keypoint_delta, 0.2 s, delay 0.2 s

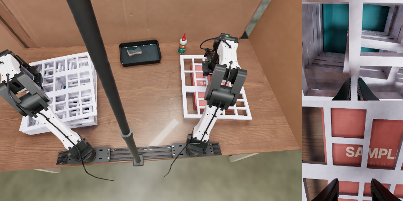R 299 736 538, 0 100 7, 100 0 3, 38. L -585 751 466, 0 100 6, 97 -1 25, 8. Camera 873, -1 88 47, 100 1 0

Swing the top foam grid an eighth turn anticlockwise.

R451483504496499501505499499 L509496478484500501504499495
